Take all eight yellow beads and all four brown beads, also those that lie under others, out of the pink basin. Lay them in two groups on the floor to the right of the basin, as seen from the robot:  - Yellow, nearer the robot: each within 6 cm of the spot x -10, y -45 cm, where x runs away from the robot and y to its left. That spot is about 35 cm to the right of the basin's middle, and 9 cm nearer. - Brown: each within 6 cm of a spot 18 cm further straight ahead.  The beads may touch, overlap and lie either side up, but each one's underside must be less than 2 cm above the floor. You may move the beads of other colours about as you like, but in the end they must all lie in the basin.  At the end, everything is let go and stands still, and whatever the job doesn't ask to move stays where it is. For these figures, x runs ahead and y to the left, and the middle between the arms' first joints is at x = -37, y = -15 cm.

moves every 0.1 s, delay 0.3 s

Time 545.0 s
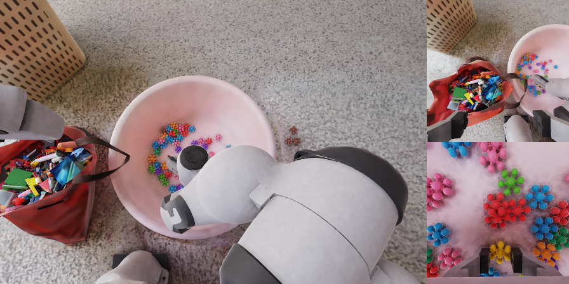C574 R481716274491599488581500441024e527567244 L410611284498600500600502501077e442558168

R575425494506457496500
R582429490508449496500
R583434487508444497500
R582437485508445499500
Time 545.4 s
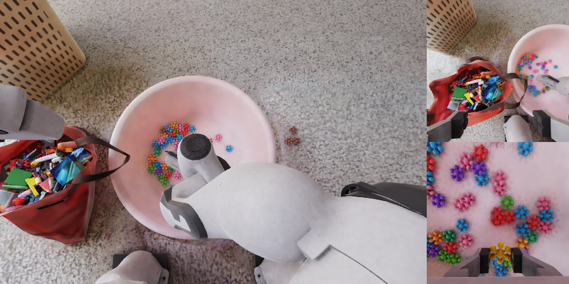C574 R487699277494599489590500457024e535558231 L410611284498600500600502501077e442558168

R580439484507446500500
R569447484506458501500
R558456484505469502500
R539472484503481501500
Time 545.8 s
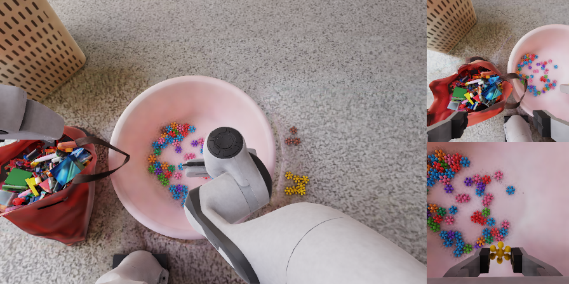C574 R508681278501600495599500511024e550551207 L410611284498600500600502501077e442558168

R524486485501489501500
R514495487500494500500
R510500490499496499500
R510501491499497499500
